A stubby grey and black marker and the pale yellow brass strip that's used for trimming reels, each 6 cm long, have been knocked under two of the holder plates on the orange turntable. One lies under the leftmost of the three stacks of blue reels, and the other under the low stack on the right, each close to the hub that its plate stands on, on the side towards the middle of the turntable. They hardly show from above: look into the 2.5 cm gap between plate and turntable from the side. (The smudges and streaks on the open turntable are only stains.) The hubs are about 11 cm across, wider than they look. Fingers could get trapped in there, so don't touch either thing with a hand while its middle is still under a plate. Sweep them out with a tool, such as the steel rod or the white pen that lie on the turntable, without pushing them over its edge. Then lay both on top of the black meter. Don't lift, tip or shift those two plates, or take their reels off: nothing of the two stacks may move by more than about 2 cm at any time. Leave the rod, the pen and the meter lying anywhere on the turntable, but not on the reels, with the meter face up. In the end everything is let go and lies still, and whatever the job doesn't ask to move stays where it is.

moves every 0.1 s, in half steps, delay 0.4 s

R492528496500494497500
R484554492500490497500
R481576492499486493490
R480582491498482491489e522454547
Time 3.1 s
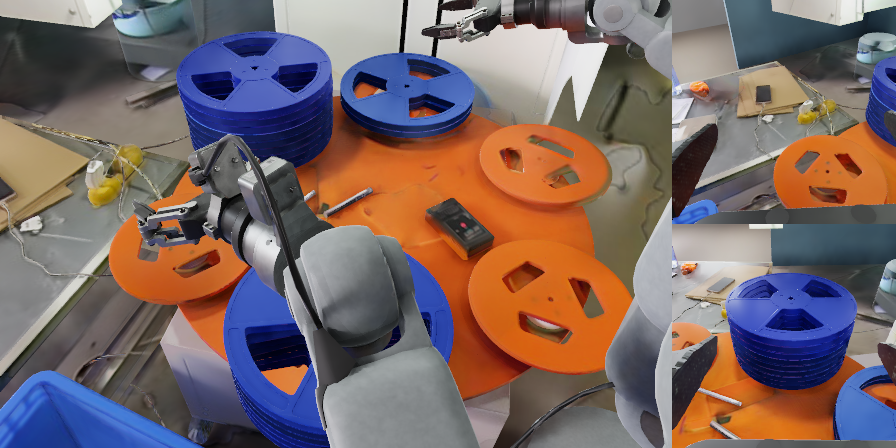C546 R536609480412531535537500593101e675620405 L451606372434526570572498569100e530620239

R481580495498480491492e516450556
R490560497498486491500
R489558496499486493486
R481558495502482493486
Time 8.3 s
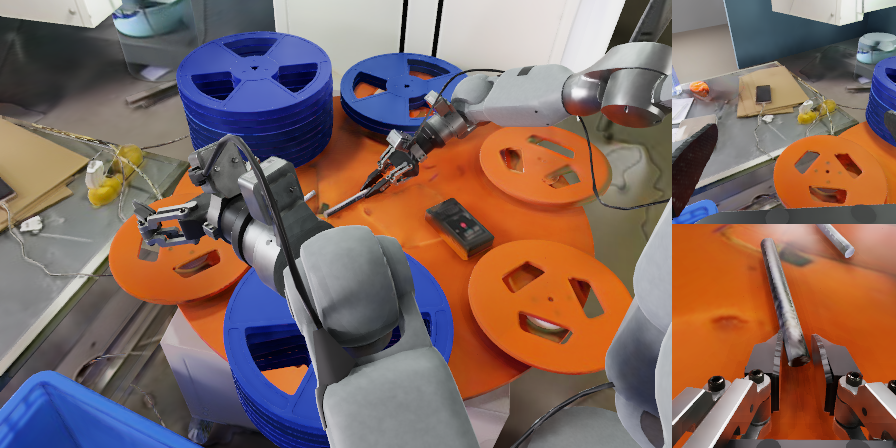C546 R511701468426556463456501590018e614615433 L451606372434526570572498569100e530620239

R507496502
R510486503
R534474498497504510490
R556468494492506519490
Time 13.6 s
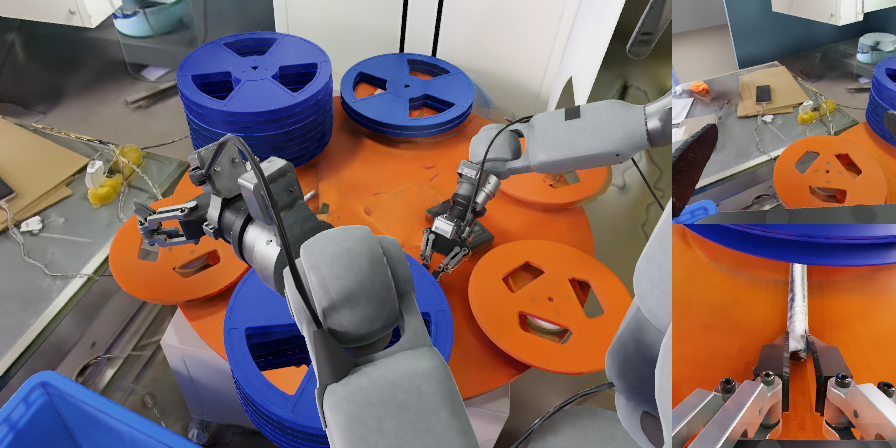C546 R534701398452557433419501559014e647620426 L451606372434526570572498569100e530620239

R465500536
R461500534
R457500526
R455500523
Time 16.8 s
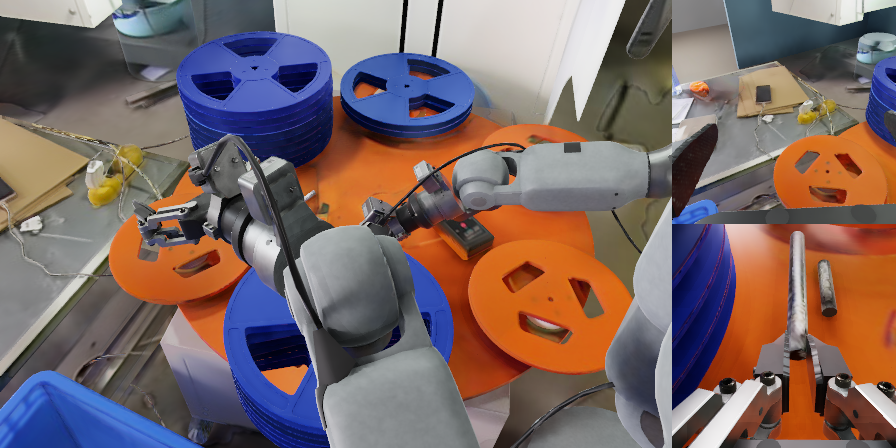C546 R495695416419557487484501599014e645633406 L451606372434526570572498569100e530620239

R543472512503534510490
R543472509503536513490
R543474509503536513490
R546478512503538510490
R544478514503538510490
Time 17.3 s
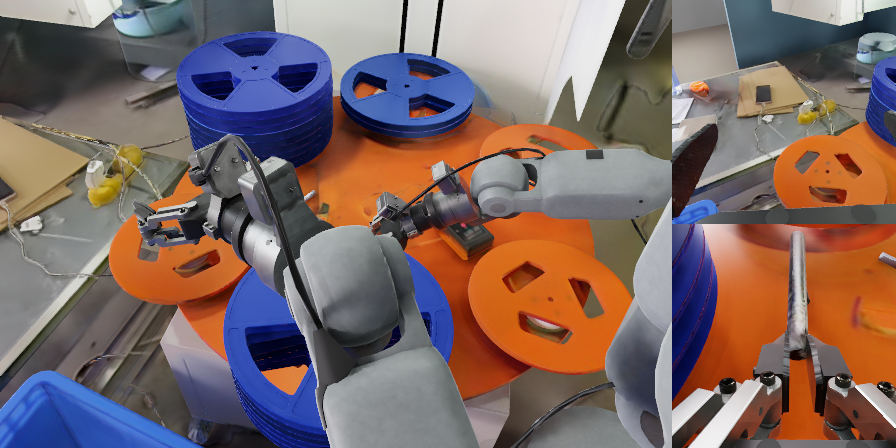C546 R501692421416554501500498600014e653634400 L451606372434526570572498569100e530620239

R546480512503536513490
R548484515503536513490
R549492517503536510490
R548494515503538510490
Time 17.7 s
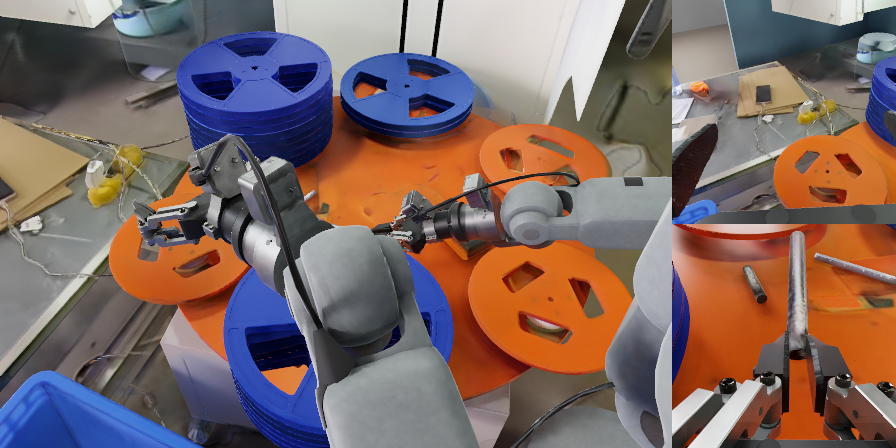C546 R510687425416547526527496596014e662634384 L451606372434526570572498569100e530620239

R546502517503536510490e503498465
R543510512502532509490e500498487
R528512506502520506490
R517514499501514504490
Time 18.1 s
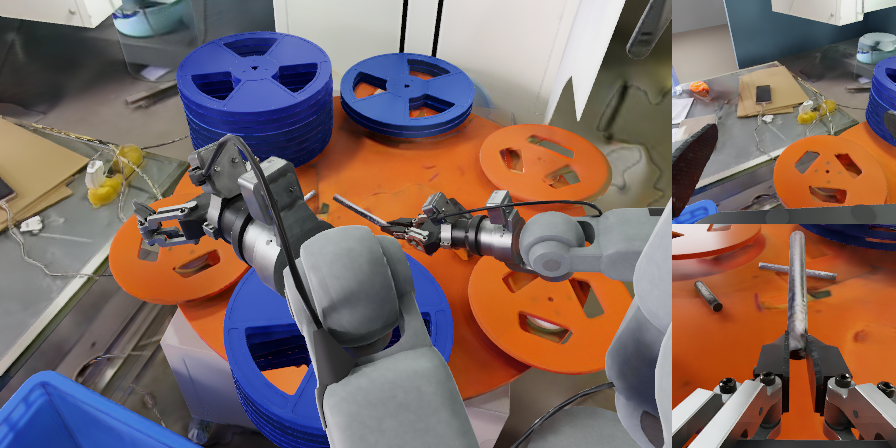C546 R520684430422539549552496585014e665634370 L451606372434526570572498569100e530620239

R514518502501512504490e494504512
R514518502500512503490e496504524
R505512503501508502490
R501506502502506503490
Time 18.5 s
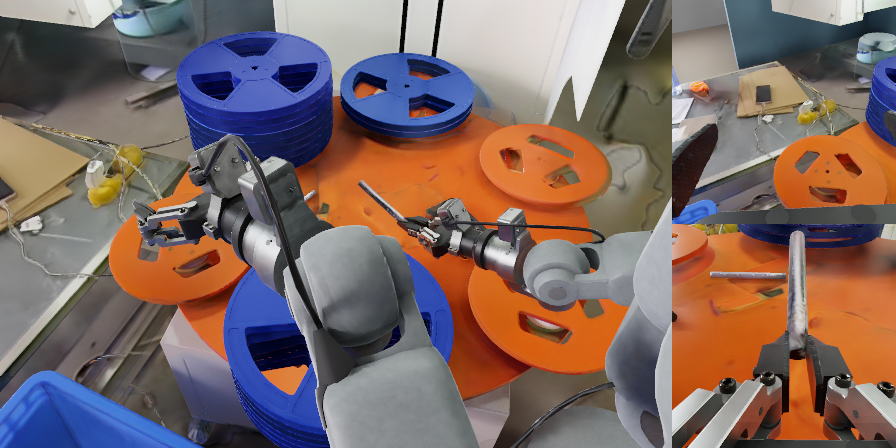C546 R528685433432533565568498573014e665634365 L451606372434526570572498569100e530620239

R502506503502506503490e492504519
R504508502501506504490e493504526
R501506504502506503490
R498504501
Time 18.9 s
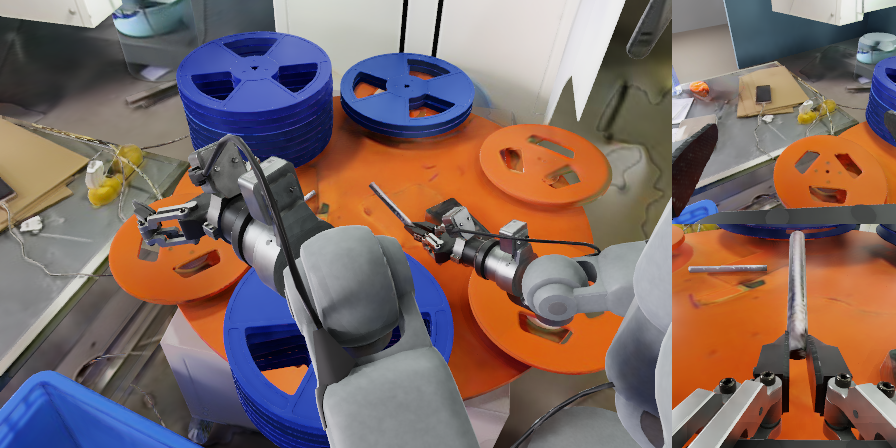C546 R531688434437532570574499567014e664634367 L451606372434526570572498569100e530620239

R494498499e496502508
R493494501e499502511
R493494501
R493494501
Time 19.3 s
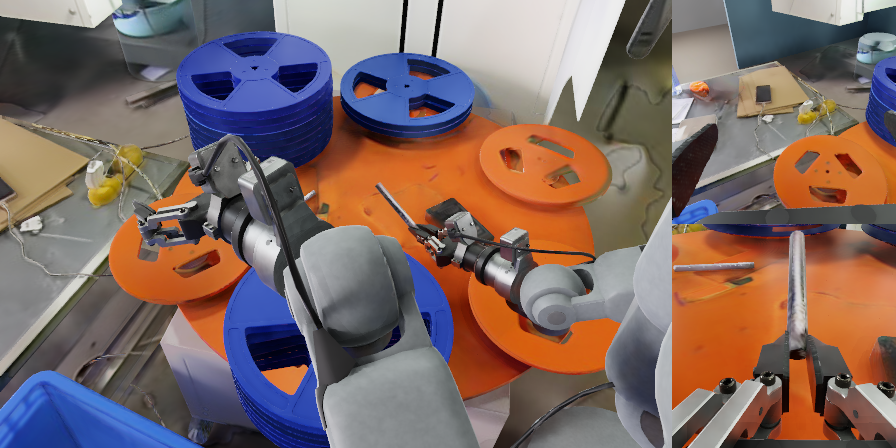C546 R533691435440531574577500563014e663635369 L451606372434526570572498569100e530620239

R496494501
R496496501
hold
hold
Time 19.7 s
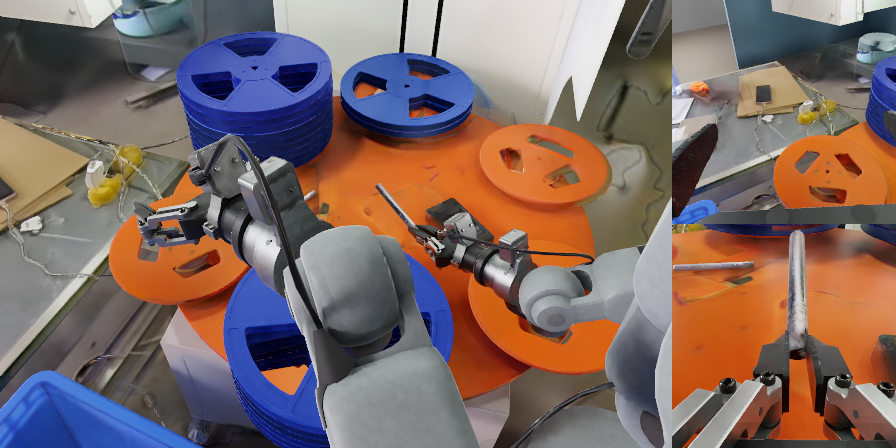C546 R533690435440531574577500563014e663635370 L451606372434526570572498569100e530620239

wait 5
R516496520497504500490
R532494541493508498490
R546492558492514496490
R547492559491516495490e516492523
R545492559491516495490e513494526
R540490563491516495490
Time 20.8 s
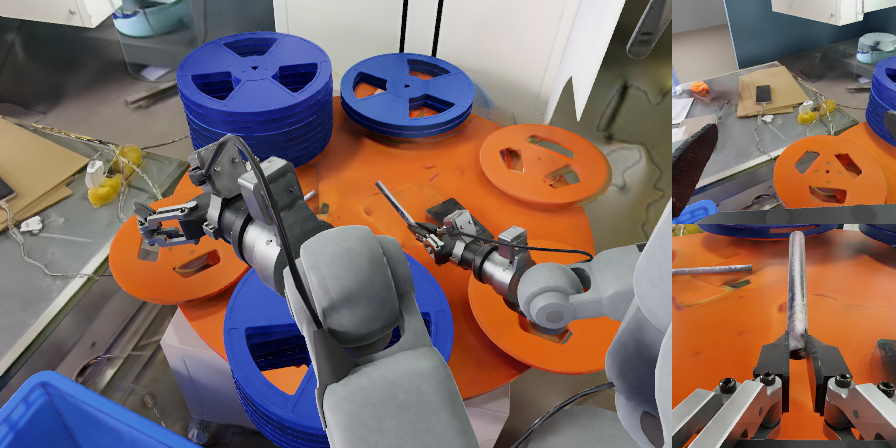C546 R534690437441531574579501562014e663635370 L451606372434526570572498569100e530620239

R537492565490518497490
R537494565492518496490
R537500565491516495490
R535504567491516495490e493502523
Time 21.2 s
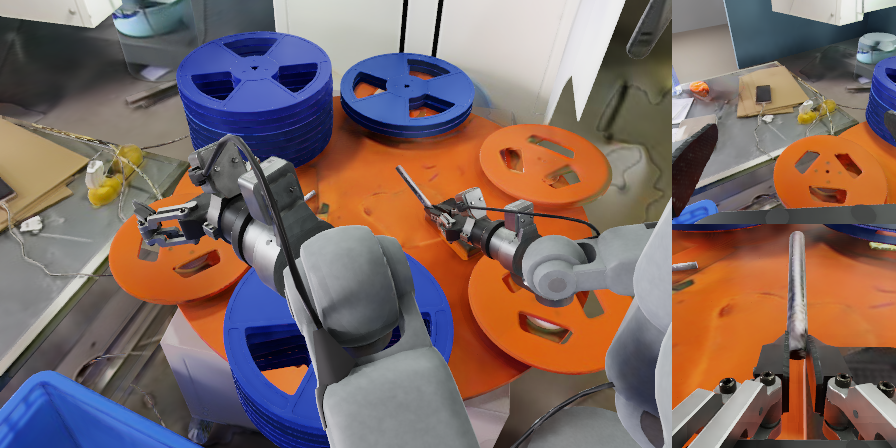C546 R543689449451539578585502553014e666633374 L451606372434526570572498569100e530620239

R536504568492518496490e490504526
R535512567492516496490
R534520565491516495490
R534522565491518495490
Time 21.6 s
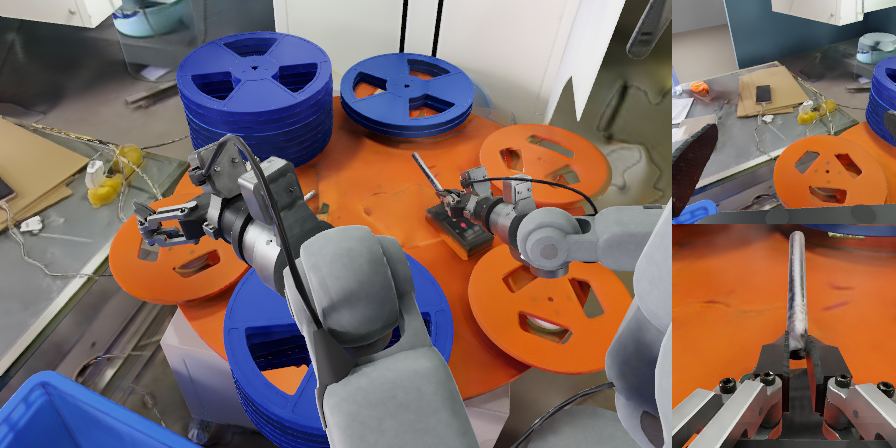C546 R551690461462547580591502542014e665634375 L451606372434526570572498569100e530620239

R528526564492516496490
R526534561492512496490
R526536558495510497490
R514524556498508497490
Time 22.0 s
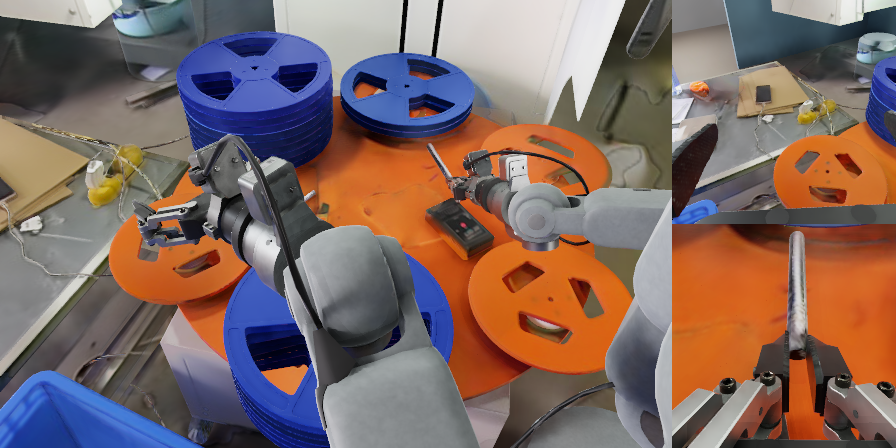C546 R558693474473553580595502531014e662635380 L451606372434526570572498569100e530620239

R502516554
R491508563e476500544
R492508573
R493504562
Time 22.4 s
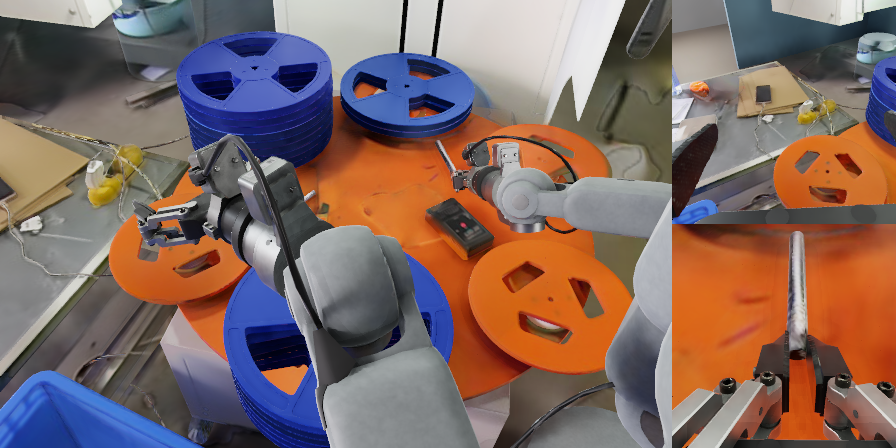C546 R562699485481557580597501523014e656637384 L451606372434526570572498569100e530620239

R492504557497500500490
R491504566
R497504548
R500504538
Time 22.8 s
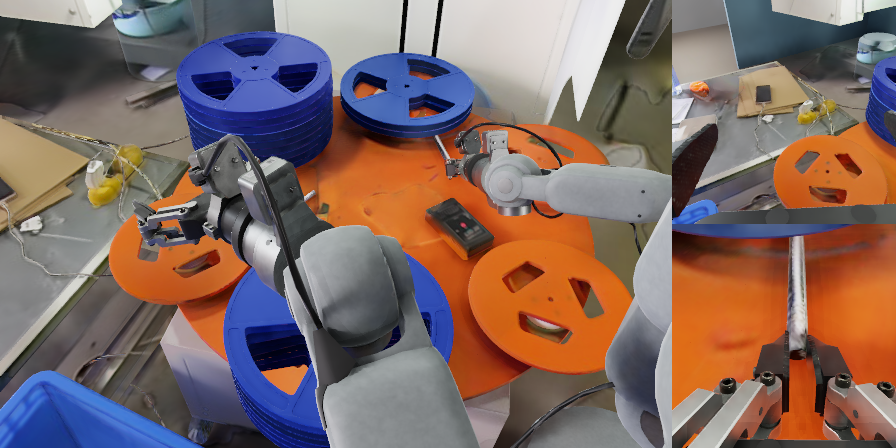C546 R560701497482557580598501522014e651637391 L451606372434526570572498569100e530620239

R494506538496500498490
R495504522496490498490
R495504497496478498490
R495506484498474497490
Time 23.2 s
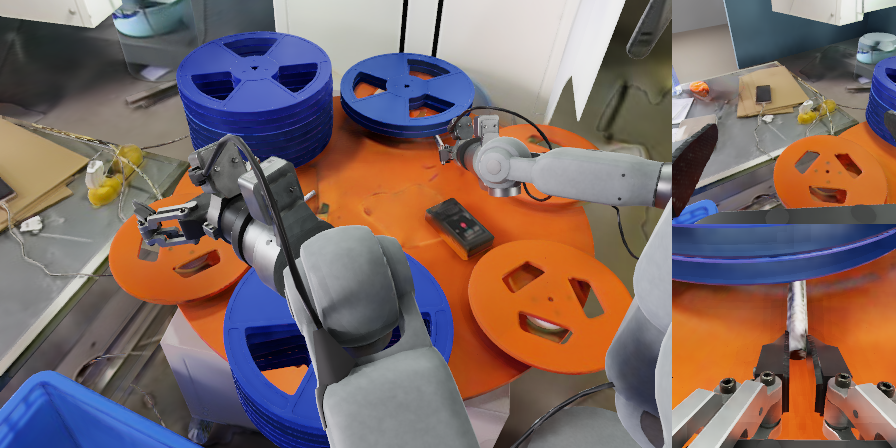C546 R558701508482558579598501522014e647636397 L451606372434526570572498569100e530620239

R491506482499474498490
R486506488499472498490
R488506494498472497490
R488506504498474497490
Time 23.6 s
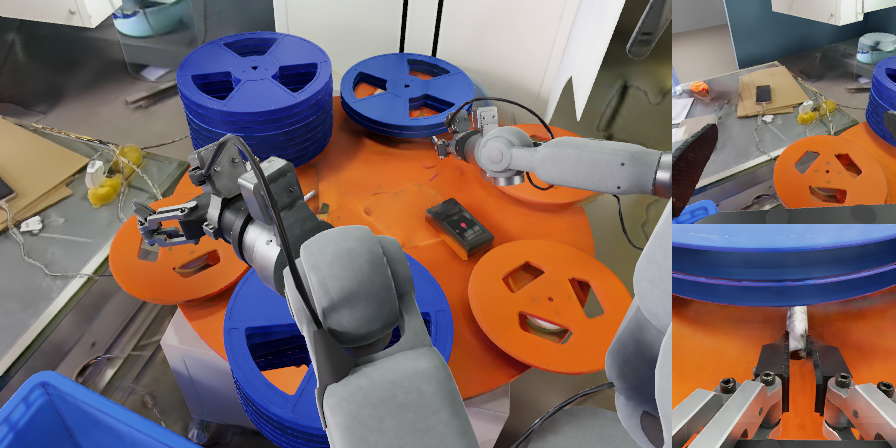C546 R556701511474559576595501531014e649634402 L451606372434526570572498569100e530620239

R486508508498474497490
R485506504498472497490
R485504497498472497490
R485504491498472497490e514480524
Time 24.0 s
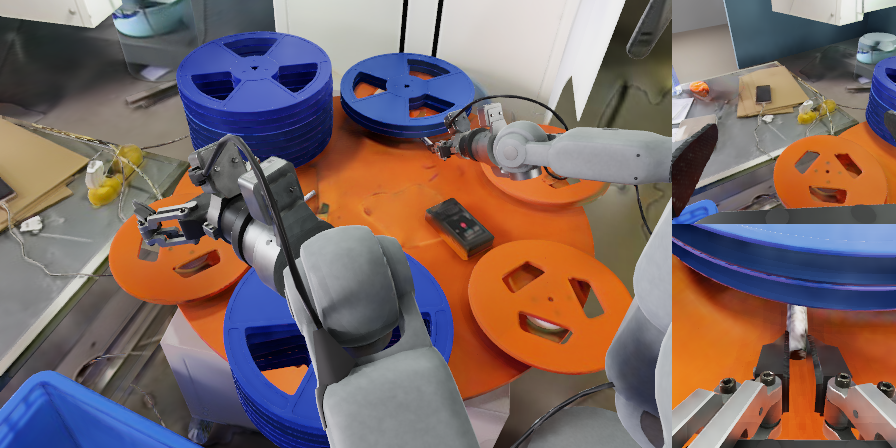C546 R552700509460560569587501549014e655630407 L451606372434526570572498569100e530620239

R484504487499470498490
R484504487499470498490
R486504488499470496490
R481504489498474497490
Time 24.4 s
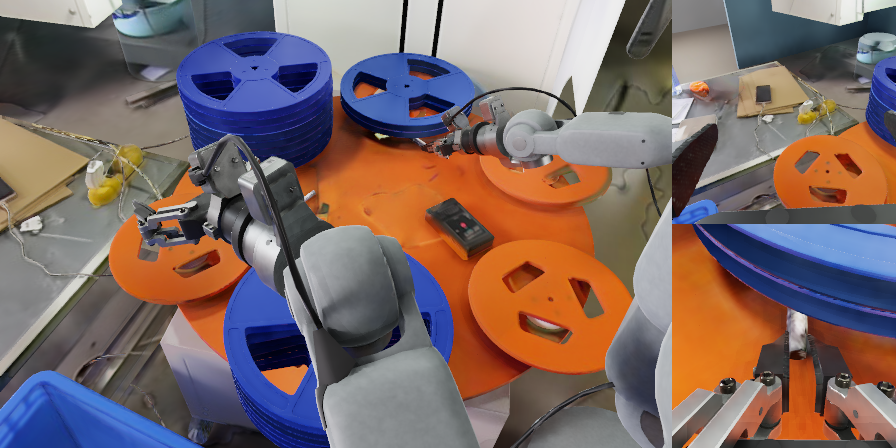C546 R548701509448561559576501566014e658625413 L451606372434526570572498569100e530620239

R483504491499478498490
R467504488499488498490
R455504485
R442504475498498497490
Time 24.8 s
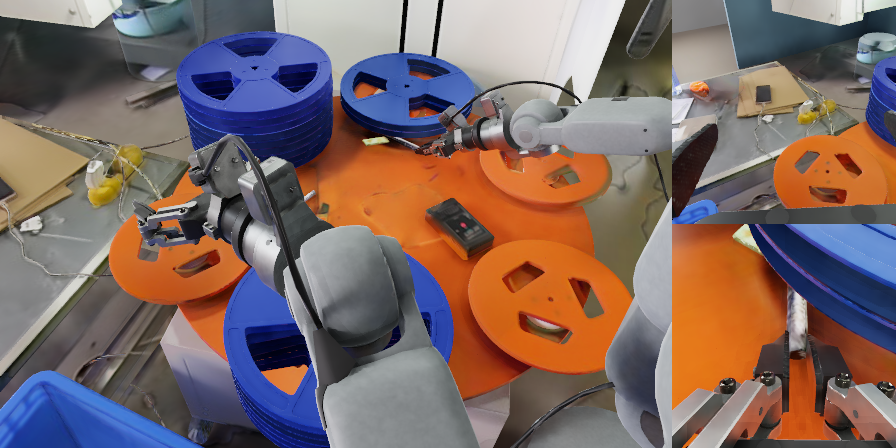C546 R543701506437562546560501580014e659621418 L451606372434526570572498569100e530620239

R440504473
R440504473
R440504473496498498490
R463504483
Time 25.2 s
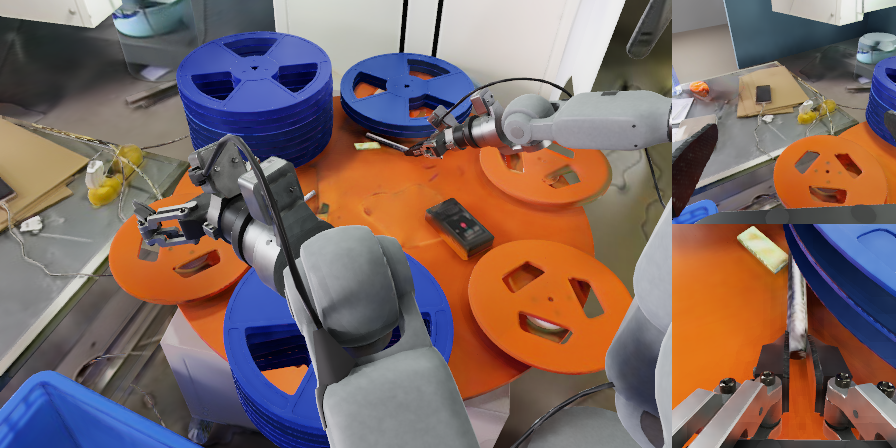C546 R536701504434563541554501584014e655621421 L451606372434526570572498569100e530620239

R472504487
R473506488
R470504485
R488482492
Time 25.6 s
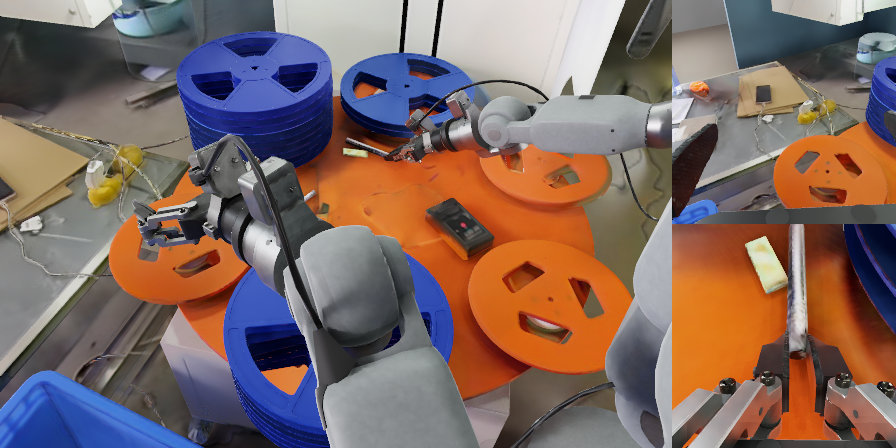C546 R524701500435564540553501585014e648624421 L451606372434526570572498569100e530620239

R504460499
R507466502
R504490499
R505506493
